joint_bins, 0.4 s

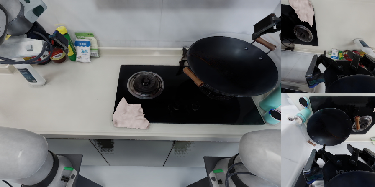R joints -1 -62 -7 -159 -4 126 -6, 356 -406 388, 49 1 -87, -1 100 0, 88. L joints -6 -52 5 -163 2 134 -9, 372 339 307, 37 -6 -93, -8 99 -10, 88. Camera -104 -1 692, 59 2 -80, 2 -100 -1

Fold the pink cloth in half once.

128 128 128 128 128 128 128 255 80 178 120 115 128 161 51 255
